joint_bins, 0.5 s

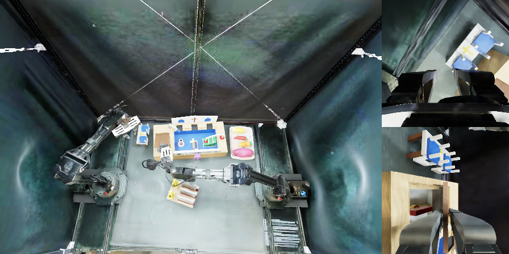R joints -4 48 -34 -68 56 11, 211 170 127, 80 41 -43, 46 4 89, 6. L joints 66 -10 26 0 74 -61, 261 346 148, 0 -1 -100, 60 -80 0, 26. Camera -198 29 1249, 43 -2 -90, 2 -100 3

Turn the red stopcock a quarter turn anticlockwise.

128 128 129 128 127 128 76 128 128 128 128 128 128 101
